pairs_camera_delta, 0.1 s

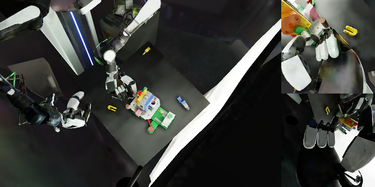R -249 32 1099, 72 -62 32, -30 -68 -67, 54, tips 35 114 71, 39 35 78, 22 74 5, 36 74 -9, 47 74 -25. L -34 4 1215, 93 27 25, -37 69 62, 15, tips 43 -92 73, 42 -48 75, 28 -73 16, 41 -70 3, 56 -67 -11. Camera 1244, 0 -27 -96

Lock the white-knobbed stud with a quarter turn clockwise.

R: grip=+6 thumb thumb_x=+0 thumb_y=+0 thumb_z=+0 index index_x=+0 index_y=+1 index_z=+0 | L: position x=+4 y=-1 z=-1 rotation rx=+3.7 ry=+3.2 rz=-1.8 grip=-15 thumb thumb_x=+0 thumb_y=+0 thumb_z=+0
